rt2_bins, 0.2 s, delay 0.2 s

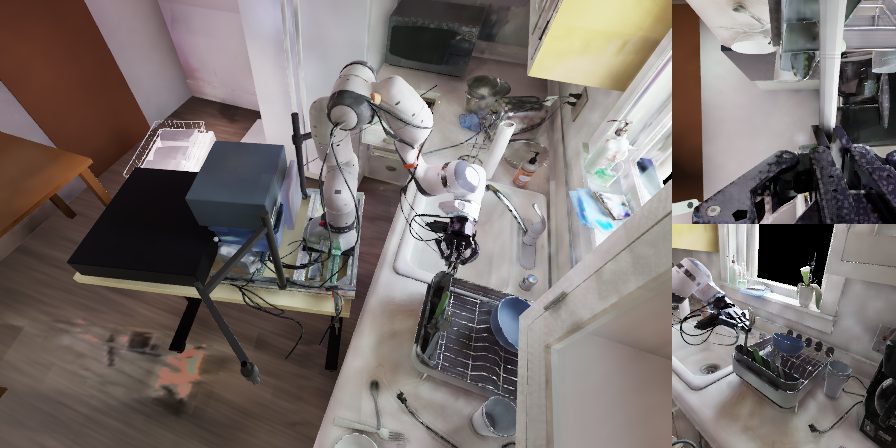R 359 -281 247, -20 -92 -33, 98 -22 3, 11. Camera 93 -809 1097, -8 61 -79, 99 13 0

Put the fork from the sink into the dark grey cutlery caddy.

0 128 128 121 128 128 128 254
